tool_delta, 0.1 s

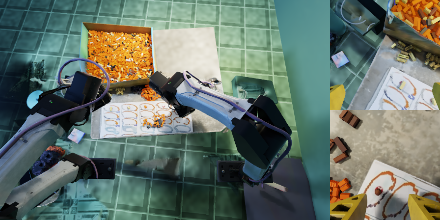R 72 680 200, 25 96 13, 48 0 -88, 43. L -286 595 193, -28 86 43, 84 0 54, 94. Camera 725, -1 97 25, 100 1 0

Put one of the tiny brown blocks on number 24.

R539532483500500499514 L500500500500500500501
